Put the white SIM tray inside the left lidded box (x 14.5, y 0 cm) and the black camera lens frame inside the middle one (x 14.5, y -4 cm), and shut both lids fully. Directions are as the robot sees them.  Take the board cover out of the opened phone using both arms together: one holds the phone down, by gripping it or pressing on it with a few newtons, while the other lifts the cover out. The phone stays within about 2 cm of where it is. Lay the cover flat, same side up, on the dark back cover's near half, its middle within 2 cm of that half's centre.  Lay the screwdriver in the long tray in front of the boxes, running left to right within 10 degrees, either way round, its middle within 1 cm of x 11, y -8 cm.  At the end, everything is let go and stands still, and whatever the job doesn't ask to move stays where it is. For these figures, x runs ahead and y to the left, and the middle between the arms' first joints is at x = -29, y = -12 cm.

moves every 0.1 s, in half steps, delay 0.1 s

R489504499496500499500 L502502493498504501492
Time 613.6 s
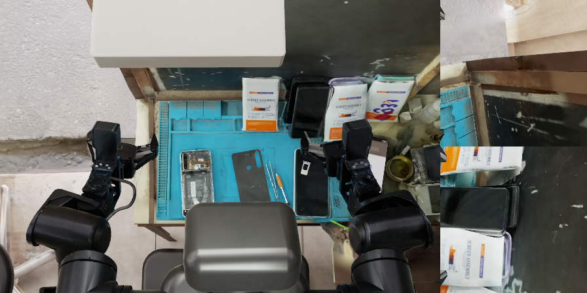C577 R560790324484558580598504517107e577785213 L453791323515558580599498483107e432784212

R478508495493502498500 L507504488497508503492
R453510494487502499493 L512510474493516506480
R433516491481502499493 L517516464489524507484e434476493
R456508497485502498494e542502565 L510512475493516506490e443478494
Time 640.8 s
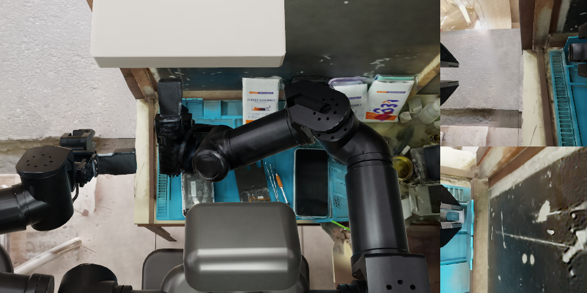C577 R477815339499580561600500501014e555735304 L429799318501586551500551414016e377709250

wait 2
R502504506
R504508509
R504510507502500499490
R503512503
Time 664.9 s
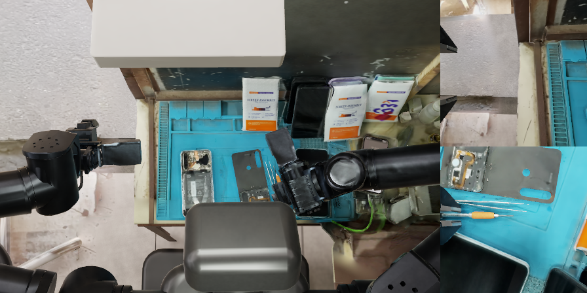C577 R540817288498600505594500533010e618728282 L431800319500591541500541409049e379707256

L491496496
L491496496
L495496497
hold
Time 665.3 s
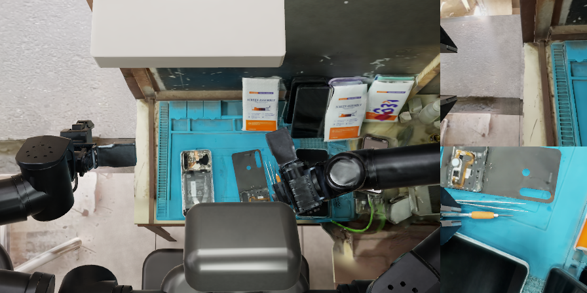C577 R540817289498600505594500533010e618728282 L429799318500591542500542409049e377708252

hold
hold
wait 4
R500506500
R499510498
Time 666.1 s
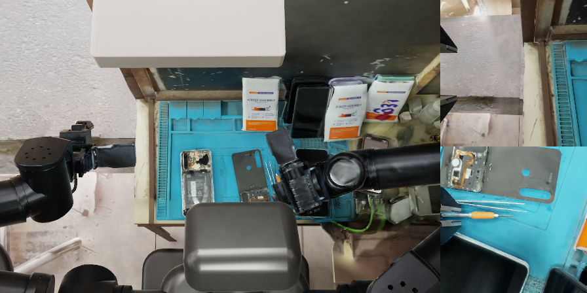C577 R540817288498600505594500533010e618728282 L429799318500591542500542409049e377709251

R499510498
R499512498
R500514500
R502512499
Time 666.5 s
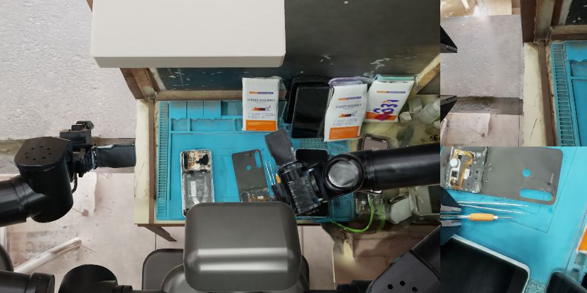C577 R540819288498600505594500533010e618729282 L429799318500591542500542409049e377709251

R502510499
R502510499
R502508499
R502506499
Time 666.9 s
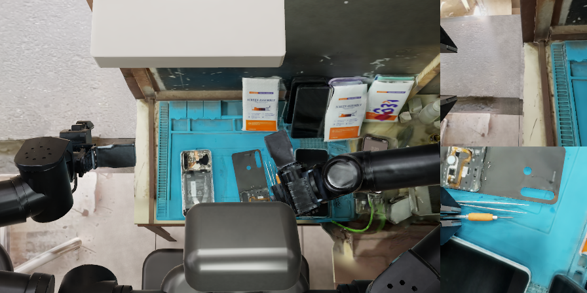C577 R540820288498600505594500533010e617730282 L429799318500591542500542409049e377709251

R501504502500502500490
R501504502500502500490
hold
hold
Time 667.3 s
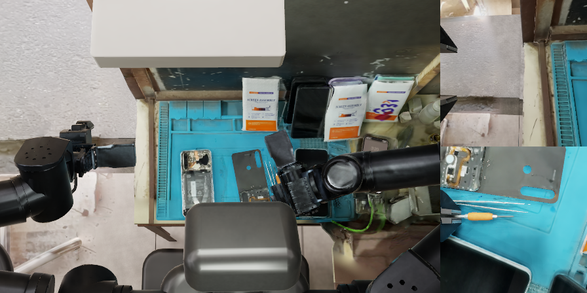C577 R540821288498600505595500532004e617730282 L429799318500591542500542409049e377709251

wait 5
R502498499
R502492499
R501474502
R498458507501498498496
R488458518503488497496
R478464525503480497496
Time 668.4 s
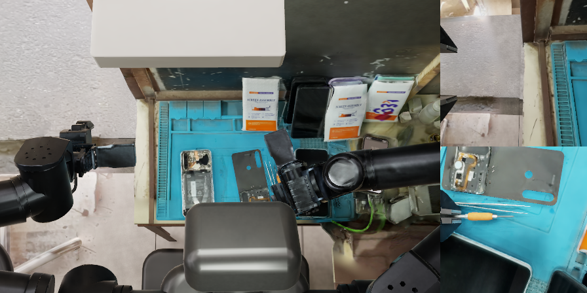C577 R539815288499600504593499536004e616727285 L429799318500591542500542409049e377709251

R466478536505474495496
R458488544507468494496
R454492545508464492496
R454492545508464492496
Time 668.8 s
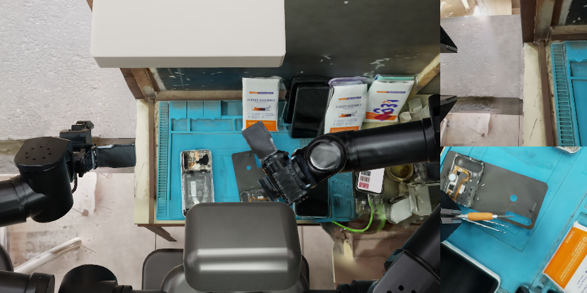C577 R532812295503600507583494555004e606724293 L429799318500591542500542409049e377709251

R452494546507464494496
R454494545507464496496
R456494545507464496496
R457496542505464497496
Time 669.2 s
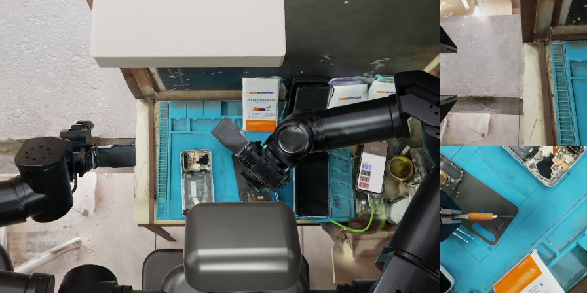C577 R523811302504599511565489575004e592721301 L429799318500591542500542409049e377709251

R458498544506464498496
R460500544504464499496
R461500541504464499496
R461498541506464498496
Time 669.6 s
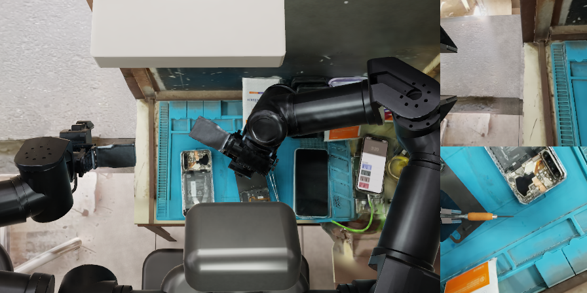C577 R515812310501599514543487589004e581719305 L429799318500591542500542409049e377709251

R462500543504464499496
R463500547502464499496e460514506
R467502556500466500496e468516502
R468508552499470502496
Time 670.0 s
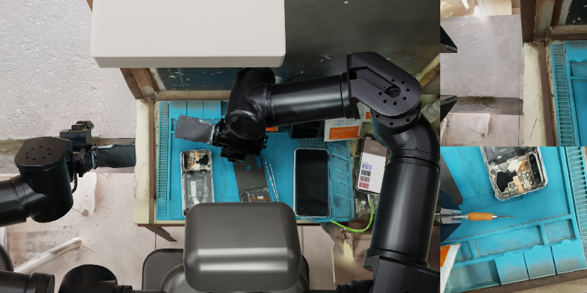C577 R510812319498599516520485597004e573719307 L429799318500591542500542409049e377709251

R481504536501482502496
R489508528500488500496
R492514533500490500496
R494514531500492500496
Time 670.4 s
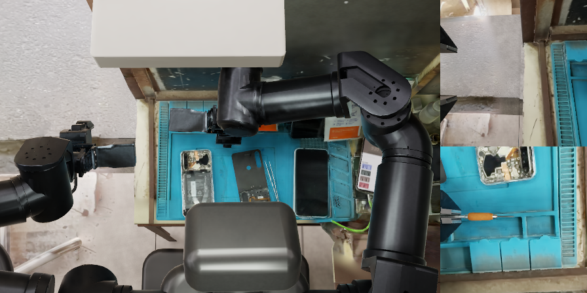C577 R506814326495599514506486599004e570719307 L429799318500591542500542409049e377709251

R496512524
R496512516
R497512511500498500496
R498514507
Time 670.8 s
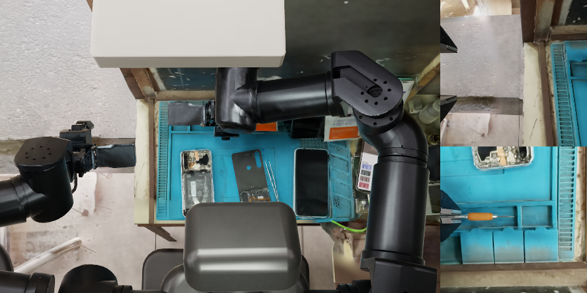C577 R504817330494599514503486599004e567719307 L429799318500591542500542409049e377709251

R500512506
R499512504
R501510502e501520498
R501510502e501522498
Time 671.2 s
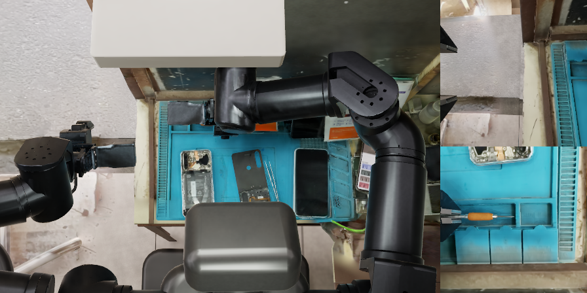C577 R504819332495599514502486599004e566720307 L429799318500591542500542409049e377709251

R499510498
R502506499
R501502502
R501500504
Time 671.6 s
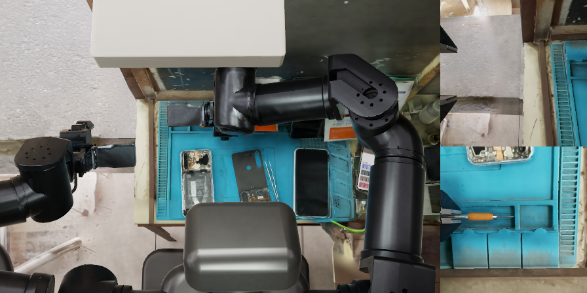C577 R504820331495599514502487599004e567722307 L429799318500591542500542409049e377709251

R501500504
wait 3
R503500503
R503500505502498499496
R503500503502498499514
R502500499499498498511
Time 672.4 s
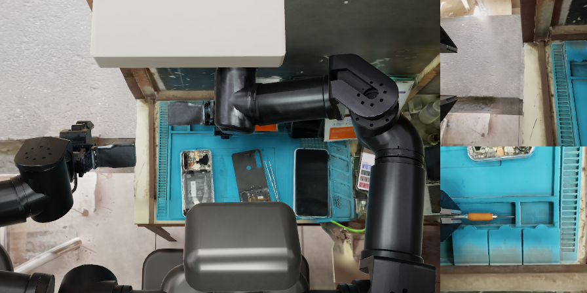C577 R504820332494599514502486599005e567722307 L429799318500591542500542409049e377709251

R502500499499498498508
hold
hold
hold
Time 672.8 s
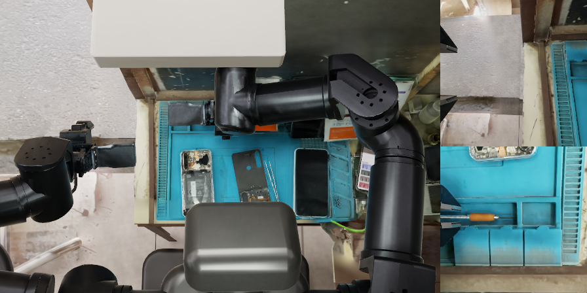C577 R505820332495599514501486599013e567722307 L429799318500591542500542409049e377709251

R498496501
R500492500
R501476498
R500462494500502500500
R502448485501506502517e520490499
R505440474501508502517e525490500
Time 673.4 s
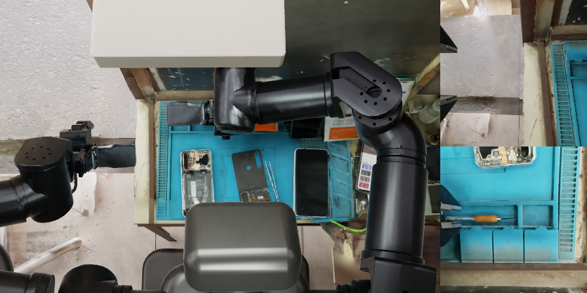C577 R505814330496599515503485599018e568720307 L429799318500591542500542409049e377709251

R509442463501508502527
R510446458502508501519
R506462469501508502518
R505478480501504502510e506462500
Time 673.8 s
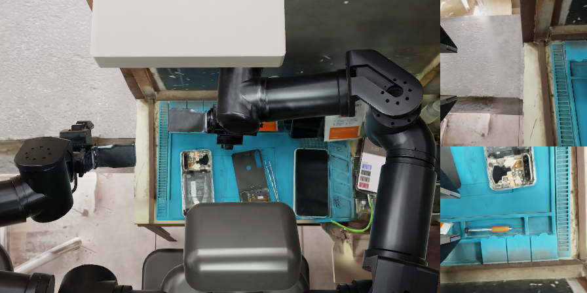C577 R507804323496599516508484598045e572718307 L429799318500591542500542409049e377709251

R504490491500502500505e501464502
R509492504
hold
hold
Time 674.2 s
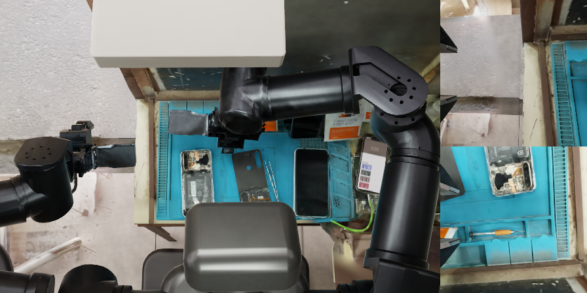C577 R507802321496599516509484598051e572714307 L429799318500591542500542409049e377709251

hold
hold
hold
hold
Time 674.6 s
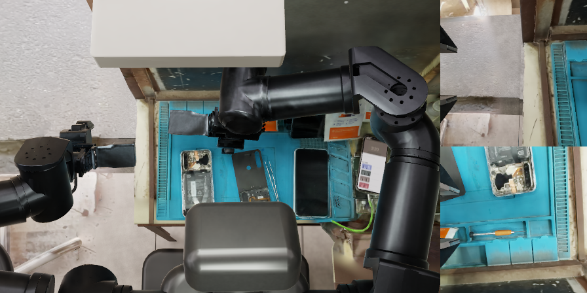C577 R507802321496599516509484598051e572714307 L429799318500591542500542409049e377709251

hold
hold
hold
hold
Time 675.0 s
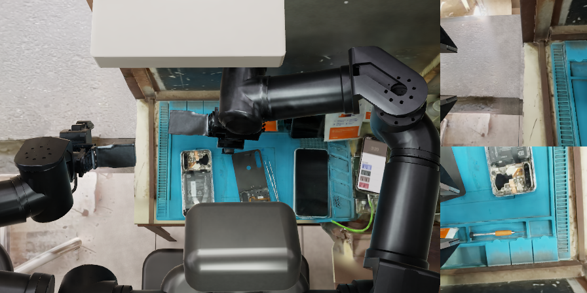C577 R507802321496599516509484598051e572714307 L429799318500591542500542409049e377709251

hold
hold
hold
hold
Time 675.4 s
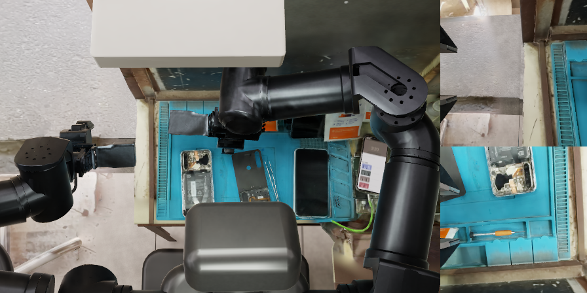C577 R507802321496599516509484598051e572714307 L429799318500591542500542409049e377709251

done
